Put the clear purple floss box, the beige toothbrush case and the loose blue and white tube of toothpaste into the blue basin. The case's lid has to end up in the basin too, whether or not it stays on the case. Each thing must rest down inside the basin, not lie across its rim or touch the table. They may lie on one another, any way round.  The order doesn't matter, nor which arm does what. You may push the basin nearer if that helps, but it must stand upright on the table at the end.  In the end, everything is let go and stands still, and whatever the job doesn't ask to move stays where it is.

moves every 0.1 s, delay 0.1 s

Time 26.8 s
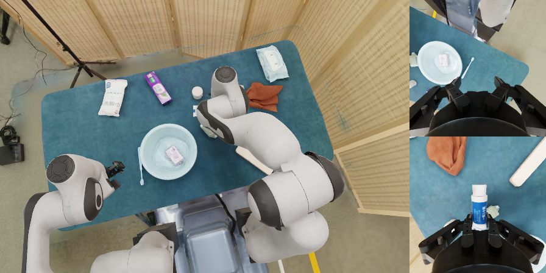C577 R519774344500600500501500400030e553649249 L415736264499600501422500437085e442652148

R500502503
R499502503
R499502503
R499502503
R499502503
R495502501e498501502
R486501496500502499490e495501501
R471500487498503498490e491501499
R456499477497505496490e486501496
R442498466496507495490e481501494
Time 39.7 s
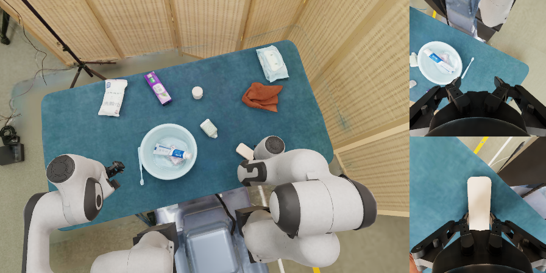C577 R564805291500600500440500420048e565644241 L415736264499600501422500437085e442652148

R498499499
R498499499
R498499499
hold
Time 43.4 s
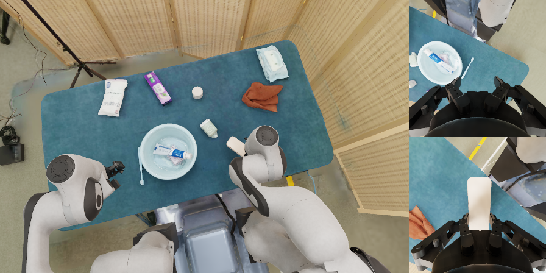C577 R550774292500600500440500420048e567641199 L415736264499600501422500437085e442652148

R490498507499492500490e500498510
R478495514498484500490e500497520
R462491523497474500490e498495534
R445489531495464500490e494495547
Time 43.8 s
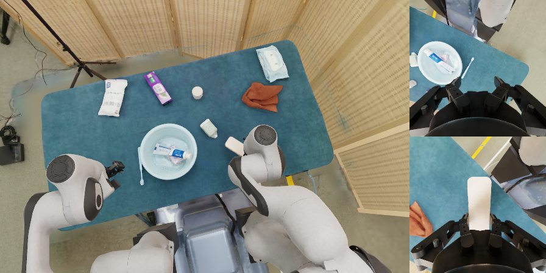C577 R547773294501600500450500413048e567640202 L415736264499600501422500437085e442652148

R431489535493456499490e488496560
R419492537491449498490e480498570
R409496536490444497490e470502576
R401501532489441497490e459508578
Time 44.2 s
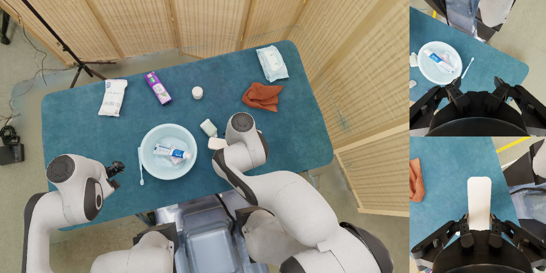C577 R526769302504600496497496400048e563640214 L415736264499600501422500437085e442652148

R396506527489440496490e450514576
R393511519489440496490e442520570
R392515511488441495490e437525562
R396518503489443495490e433530551
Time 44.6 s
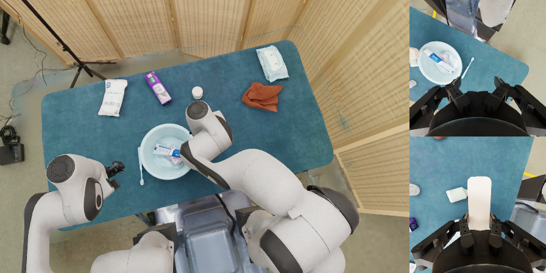C577 R496769306511599492555487417048e552643231 L415736264499600501422500437085e442652148

R404520498490447494490e433532541
R415520495491453494490e437533530
R429518495493460494490e444531522
R445515496494468495490e454527515
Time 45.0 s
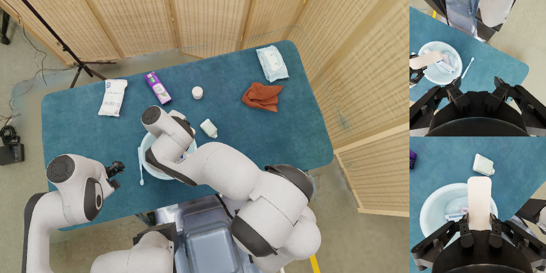C577 R469774301520598491587478456048e537650240 L415736264499600501422500437085e442652148

R462510500496478496490e467521510
R479506504497488497490e479514507
R490502507499494498490
R497500508499497499490
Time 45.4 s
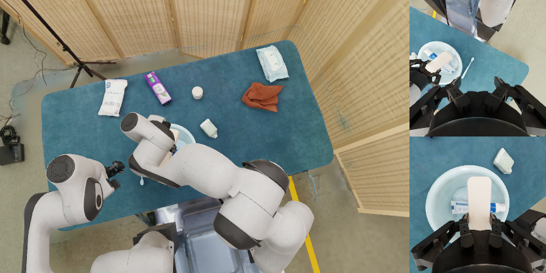C577 R460777300524597492593475472048e529654243 L415736264499600501422500437085e442652148

R498499506
R498499504
R497499502
R496500501
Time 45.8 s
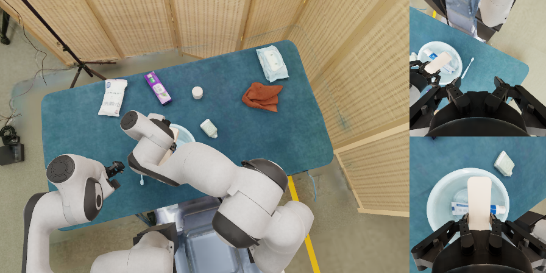C577 R461777301524597492593475473048e528655243 L415736264499600501422500437085e442652148

R497500500
R497501500
hold
hold
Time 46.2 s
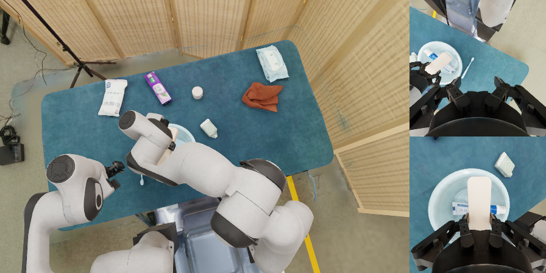C577 R460777301525597492593474474048e527655243 L415736264499600501422500437085e442652148

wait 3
R500499498
R497511501
R493522503
R493531503
R493537503
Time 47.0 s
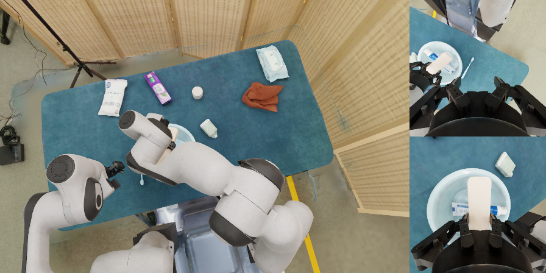C577 R460780302526596491593473474048e525657245 L415736264499600501422500437085e442652148

R493532503
R494525503
R494515503
R494508503
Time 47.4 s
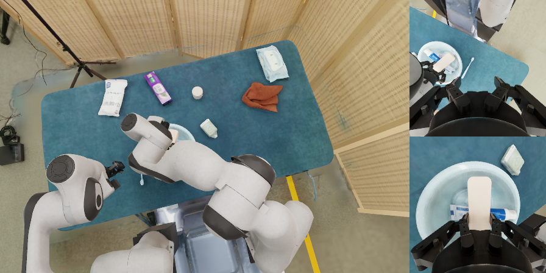C577 R459788302527596491593472475048e522660247 L415736264499600501422500437085e442652148

R494504503
R495502503
R495503502
R496503502
R496503502501501502520
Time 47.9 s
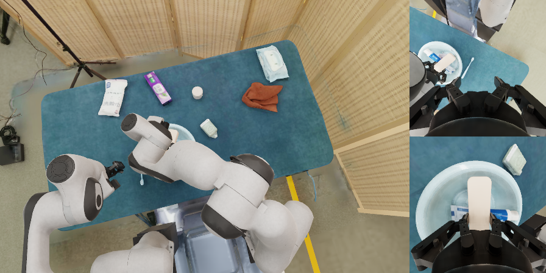C577 R459789302526596491593473475048e522661247 L415736264499600501422500437085e442652148

R497503501501501502520
R498502501501501501520
R499502500501501501514
R501501499500501500505
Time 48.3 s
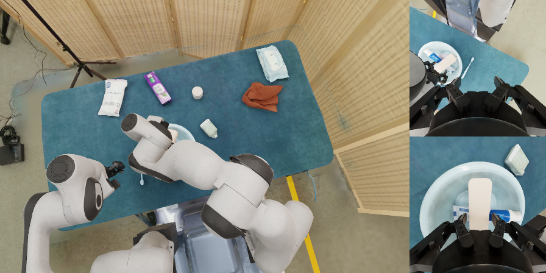C577 R458789303524597492593474475068e522661247 L415736264499600501422500437085e442652148

R501501498
R502501498
R502500499
hold
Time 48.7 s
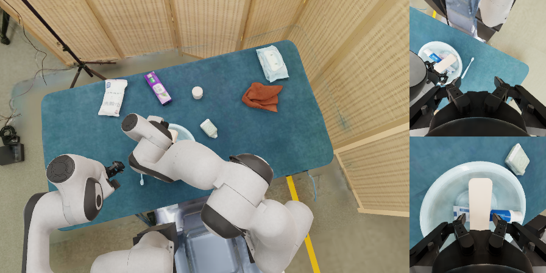C577 R458790303524597492593474474068e522661247 L415736264499600501422500437085e442652148

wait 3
R497483500
R493467502
R498448497501500504517
R504433491502500507517
R521430479503499510514
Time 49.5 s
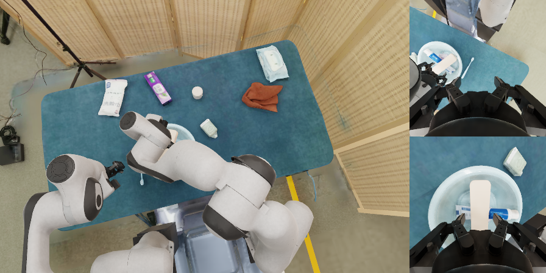C577 R456781304521598493594478472080e526657244 L415736264499600501422500437085e442652148

R537433467503499511505
R550439458503498512500
R555445455504498513500
R554451458504497513500
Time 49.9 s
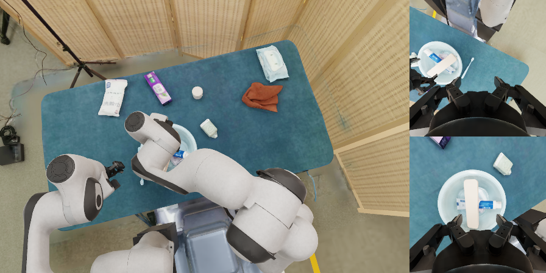C577 R463763296511599496595488471085e541646233 L415736264499600501422500437085e442652148

R551456461504497513500
R537470472503497510500
R524482483502498506500
R513492492502498504500
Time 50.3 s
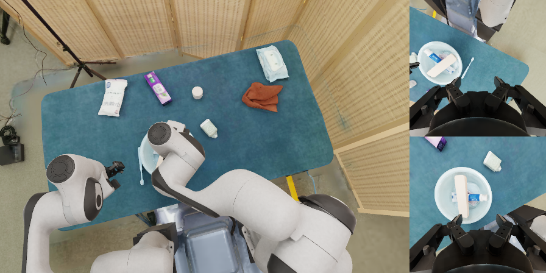C577 R474753287502600499596498471085e557640221 L415736264499600501422500437085e442652148

R506498497501497502500
R503500500
R502499501
R502498501
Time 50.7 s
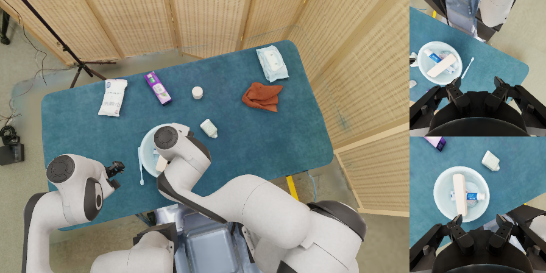C577 R476753286501600499596499472085e561640218 L415736264499600501422500437085e442652148

R501497500
R501497499
R500498499
hold
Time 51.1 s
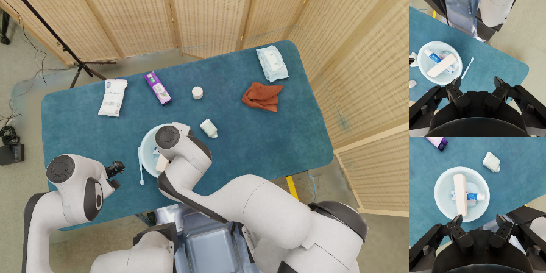C577 R476752286500600500596500473085e561640218 L415736264499600501422500437085e442652148

hold
hold
hold
hold
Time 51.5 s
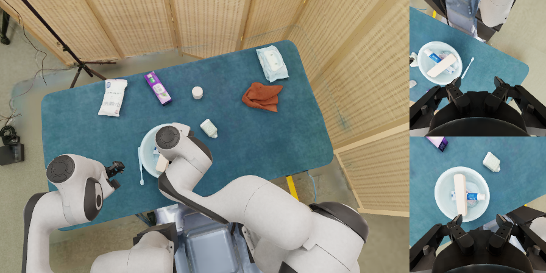C577 R476752286500600500596500473085e561640218 L415736264499600501422500437085e442652148

hold
hold
hold
hold
